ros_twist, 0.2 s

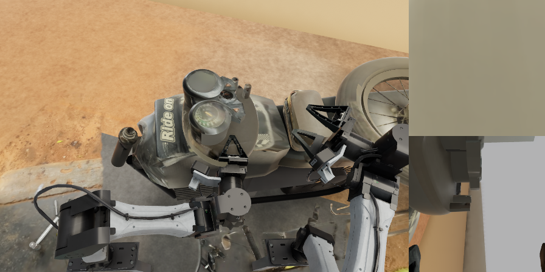R 242 -244 139, 58 82 0, 0 0 100, 98. L 225 -74 38, 100 -6 0, 0 -2 100, 98. Camera -85 9 632, 51 -2 -86, -2 -100 1

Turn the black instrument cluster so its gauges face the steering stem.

right_twist: {linear: {x: 0.000, y: 0.000, z: 0.000}, angular: {x: 0.00, y: 0.00, z: 0.00}}
right_gripper: {position: 0.098}
left_twist: {linear: {x: -0.081, y: 0.011, z: 0.001}, angular: {x: 0.02, y: 0.00, z: -0.29}}
left_gripper: {position: 0.098}
